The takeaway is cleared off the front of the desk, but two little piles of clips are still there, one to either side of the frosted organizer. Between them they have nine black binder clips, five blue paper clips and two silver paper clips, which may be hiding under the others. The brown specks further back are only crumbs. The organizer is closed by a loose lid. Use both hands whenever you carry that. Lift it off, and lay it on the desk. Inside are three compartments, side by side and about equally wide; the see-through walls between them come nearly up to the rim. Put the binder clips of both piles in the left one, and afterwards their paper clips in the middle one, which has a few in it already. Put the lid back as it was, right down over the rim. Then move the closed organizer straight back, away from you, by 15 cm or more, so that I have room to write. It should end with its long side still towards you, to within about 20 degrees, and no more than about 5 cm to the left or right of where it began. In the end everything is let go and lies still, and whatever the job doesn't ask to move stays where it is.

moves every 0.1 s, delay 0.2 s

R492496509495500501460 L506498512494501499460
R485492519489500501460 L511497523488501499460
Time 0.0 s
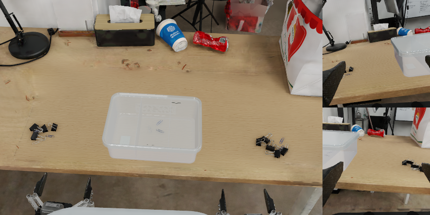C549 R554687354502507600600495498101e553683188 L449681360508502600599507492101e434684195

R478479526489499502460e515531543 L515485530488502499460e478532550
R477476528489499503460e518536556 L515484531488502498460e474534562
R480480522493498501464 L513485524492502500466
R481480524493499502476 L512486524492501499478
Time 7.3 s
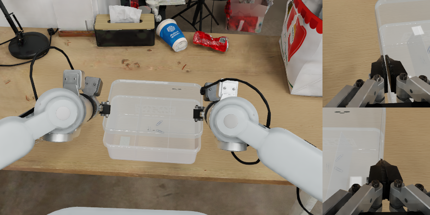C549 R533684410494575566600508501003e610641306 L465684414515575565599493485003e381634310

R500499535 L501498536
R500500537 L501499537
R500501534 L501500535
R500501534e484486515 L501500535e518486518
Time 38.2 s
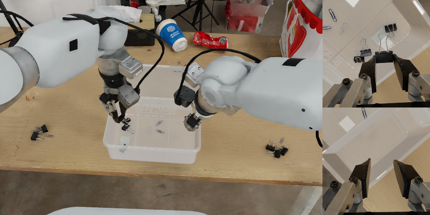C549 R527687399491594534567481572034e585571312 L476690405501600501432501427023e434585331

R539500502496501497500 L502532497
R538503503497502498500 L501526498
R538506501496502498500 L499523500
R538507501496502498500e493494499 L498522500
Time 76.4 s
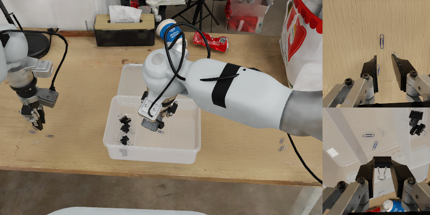C549 R499686409494590544409477534024e577600328 L415703409500600500493500400020e408592327

R464499504503499501490e476514508
R466506506503499502490e478520508
R468515509503499503490
R473516508503499502490
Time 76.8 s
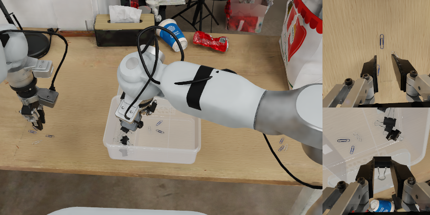C549 R485686411492588548408475531024e568603331 L415703409500600500493500400020e408592327

R484523510
R493531514
R499529512e491527503
R499527511e493527502
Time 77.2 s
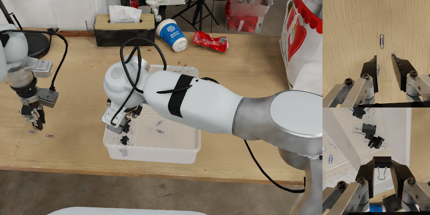C549 R476693415489586551409471529024e561610333 L415703409500600500493500400020e408592327

R495527511
R496518506500500500514
R499507502500500500512
R499500501501500500510
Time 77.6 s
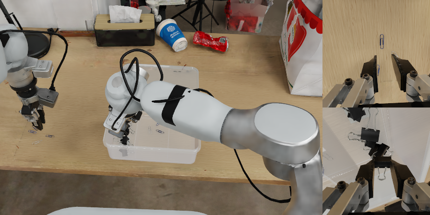C549 R476704420490586550409472530024e557618334 L415703409500600500493500400020e408592327

hold
hold
hold
hold
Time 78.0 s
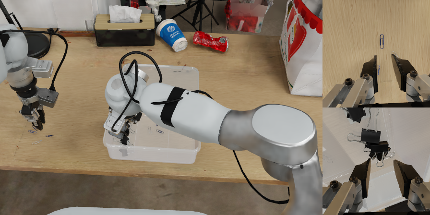C549 R476704420490585551409472530034e557619334 L415703409500600500493500400020e408592327

R501483492
R503465484
R510453482499501500500
R515453482498502500500e523483497
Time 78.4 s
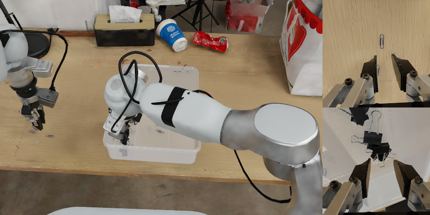C549 R476702418491586551409472530034e559617334 L415703409500600500493500400020e408592327

R525469490498502499484e526492496
R531485497498502500484
R534495499498502499488
R534496500498502499500
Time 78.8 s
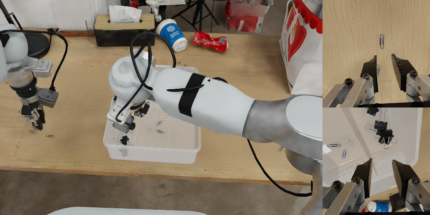C549 R484688412493587548409474533026e567611332 L415703409500600500493500400020e408592327

R534497500498502499500
R535498501498502499500
R535498501498502499500
R537499500498502498500
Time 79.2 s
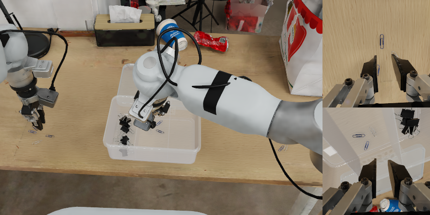C549 R498687411495589546410477536019e577610330 L415703409500600500493500400020e408592327

R536499501498502498500e520490492
R535498500498502499500e519489491
R537497501498502499500
R536498502498502499500
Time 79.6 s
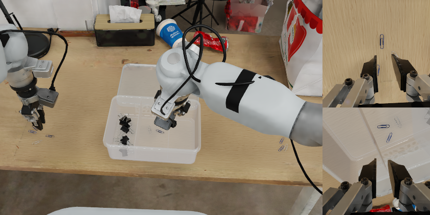C549 R511687410498590543410480539019e585609326 L415703409500600500493500400020e408592327

R536499501498502498500
R537499500498502498500
R535499501498503499500
R535499501498503499500
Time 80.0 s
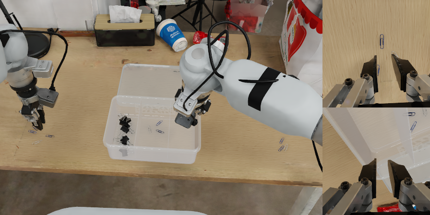C549 R526687410501592540411483541019e592607323 L415703409500600500493500400020e408592327

R537500501497502498500e514491490
R538500501498502498500e513490490
R538501503499503499500
R538505501498503499500
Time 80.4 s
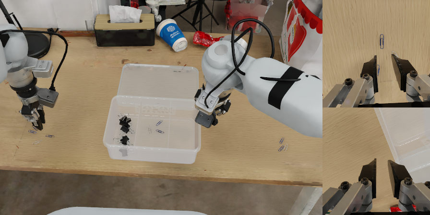C549 R539688409503593536411486544019e598606319 L415703409500600500493500400020e408592327

R535507501498503499500
R535508501498503499500
R537510501497502498500
R536510501497503498500
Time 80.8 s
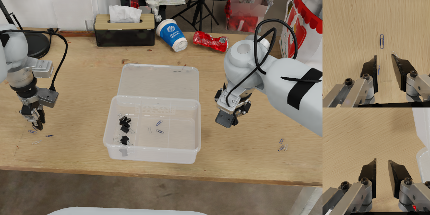C549 R553689409506594534413488547019e603605315 L415703409500600500493500400020e408592327

R536509502498503499500
R538510501498503499500
R538510501498503498500
R536510501498503498500
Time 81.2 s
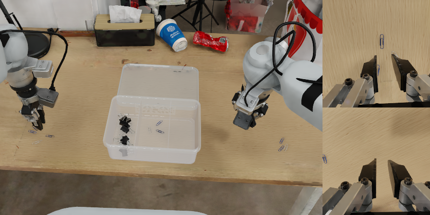C549 R566693409508595530414492550019e607607312 L415703409500600500493500400020e408592327

R536510501498503499500
R537509500498503499500
R536509500497503499500e504499496
R532508501498502499500e502498498
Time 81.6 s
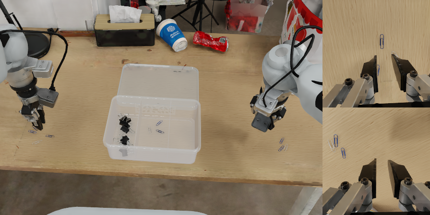C549 R580697409511596527415495552019e610608310 L415703409500600500493500400020e408592327

R529506502499502498500
R522503501
R518503501499502499500
R516504500
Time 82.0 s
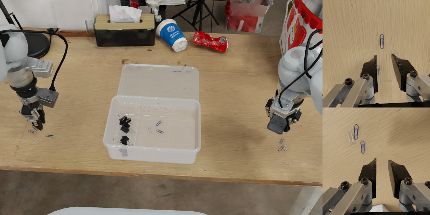C549 R591700408513596524416498554019e611608309 L415703409500600500493500400020e408592327

R513504500
R510503500
R511502499499501500500
R511502499
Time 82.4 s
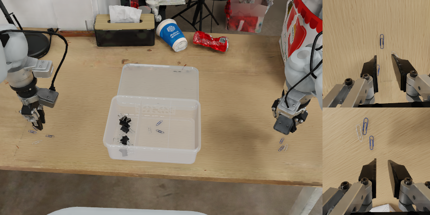C549 R595702408514596523416499555019e611609309 L415703409500600500493500400020e408592327

R511502500
R510502500499501499500
R507501500
R502501500
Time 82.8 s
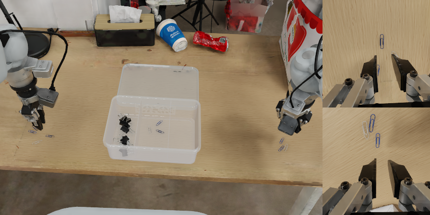C549 R599702408514596522417499555019e612609308 L415703409500600500493500400020e408592327

hold
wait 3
R499508497 L504508500500501500500
R497517494500501500500 L508516501
R496522492 L508523499499502500500
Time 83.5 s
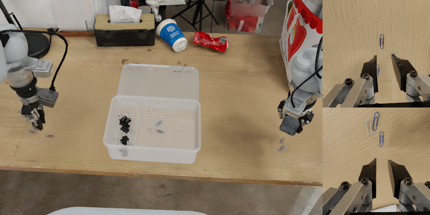C549 R600703408515596522417500556019e611609309 L415703409500600501492501400020e409592327

R498522493 L506524499
R500519496 L503520499
R501516497 L502517499
R501511499 L501511500
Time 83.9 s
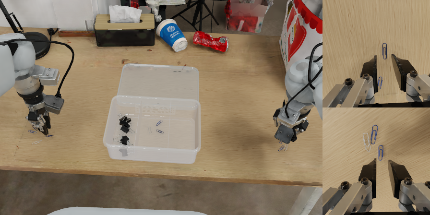C549 R598711406515596522417500556019e612612309 L418711410500600500491500400020e410596329

R501507500 L501508500
R501505501 L501505500
R501505500 L501506499
R501505499500501500481 L501506499500500500481
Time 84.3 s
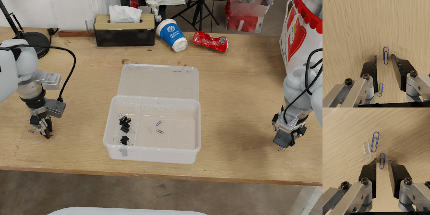C549 R598714406515596522417500556018e612613309 L418714410500600500491500400020e411598330

R501505498500501500482 L501506498500500500481
R502504497499500500489 L501505497499500500489
R502504497499500500494 L501504496
R502504497499500500495 L501504497
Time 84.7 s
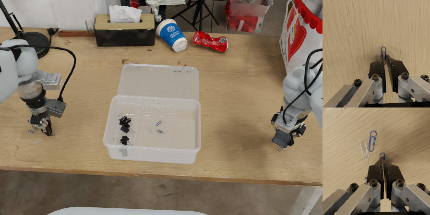C549 R598715407515596522418499557006e611614309 L418714410500600501491501400006e411598330

R502503497499500500495 L501504497
R502496497 L501497497
R502488497 L501489497
R501474499 L501475498
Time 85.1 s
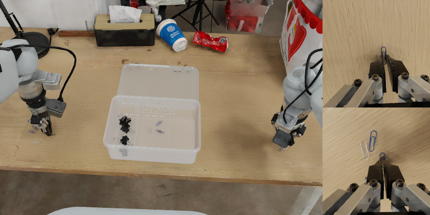C549 R598714406515596522418500557006e611613309 L418714410500600501491501400006e411598330

R499462502 L499464501
R498472504 L498475501e493488493
R499488504 L499490501e494497496
R500498501
